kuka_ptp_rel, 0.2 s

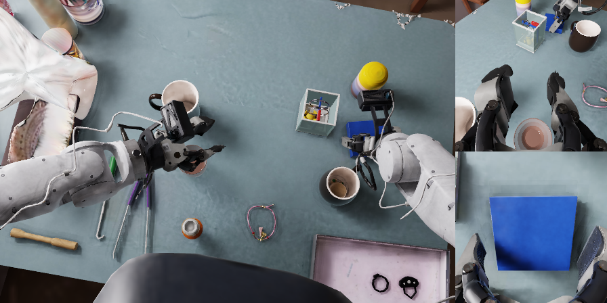R joints -16 -43 -10 -75 -1 17 33, 518 -283 13, 42 10 -90, 24 -97 0, 111. L joints 32 -32 -1 -107 33 -2 8, 414 61 187, 50 -81 -31, -85 -53 1, 38. Camera 189 -6 1039, 23 4 -97, 17 -99 0

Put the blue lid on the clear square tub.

R: PTP_REL {A1 0.15, A2 -0.32, A3 -0.02, A4 0.32, A5 0.19, A6 -0.07, A7 0.60}
R: GRIP(70.3)
L: GRIP(37.8)
